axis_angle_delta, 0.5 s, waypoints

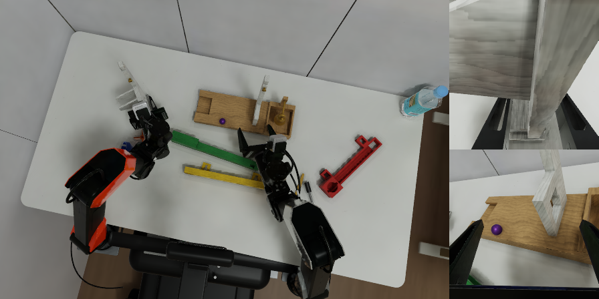R 406 -78 84, 86 47 -20, 38 -84 -39, 94. L 430 273 52, 81 52 -26, 54 -84 0, 38. Camera 163 -35 1047, 17 3 -98, 21 -98 1

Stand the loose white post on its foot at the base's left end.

right position: 0.0 0.0 -0.1; rotation: 0.42 -0.89 -0.15 0.2
left position: 0.2 0.1 0.1; rotation: -0.36 -0.32 0.88 0.9; gripper: 0.0
